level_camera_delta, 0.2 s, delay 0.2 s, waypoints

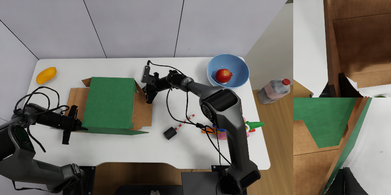R -44 824 405, -63 76 15, 23 0 97, 0. L -304 775 198, 59 81 -4, 6 1 100, 3. Camera 862, -3 91 41, 100 4 0

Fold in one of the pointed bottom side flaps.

R464494480501498506500 L499500503500499500497
